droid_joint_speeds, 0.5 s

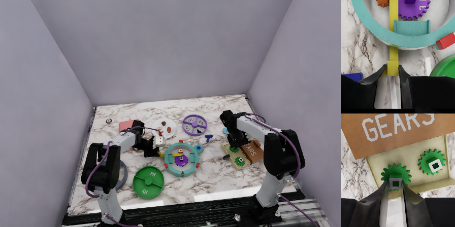R joints 8 104 74 -63 29 99, 322 -307 66, 0 -48 -87, -100 -1 0, 19. L joints -14 109 68 -35 50 73, 332 116 48, -5 -77 -64, -100 6 0, 16. Camera -100 73 882, 65 -4 -76, -9 -100 -2

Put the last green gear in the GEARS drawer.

[0.00, 0.04, -0.07, 0.11, 0.00, 0.00, 0.95, 0.00, 0.00, 0.00, 0.00, 0.00, 0.00, 0.99]
